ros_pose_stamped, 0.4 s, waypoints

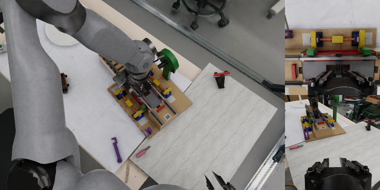R 291 -93 116, 41 71 -57, 86 -50 0, 27. L 405 294 56, 8 -1 -100, 19 98 0, 12. Camera 91 35 1016, 29 24 -93, 64 -77 0
right_pose: {position: {x: 0.2909, y: -0.0932, z: 0.1159}, orientation: {x: -0.768, y: -0.443, z: -0.401, w: 0.230}}
right_gripper: {position: 0.0275}
left_pose: {position: {x: 0.4052, y: 0.2941, z: 0.0562}, orientation: {x: 0.097, y: 0.994, z: -0.002, w: 0.041}}
left_gripper: {position: 0.0120}

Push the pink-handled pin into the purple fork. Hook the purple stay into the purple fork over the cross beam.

right_pose: {position: {x: 0.2905, y: -0.0928, z: 0.1155}, orientation: {x: -0.768, y: -0.443, z: -0.401, w: 0.230}}
right_gripper: {position: 0.0267}
left_pose: {position: {x: 0.4052, y: 0.2941, z: 0.0562}, orientation: {x: 0.097, y: 0.994, z: -0.006, w: 0.041}}
left_gripper: {position: 0.0270}
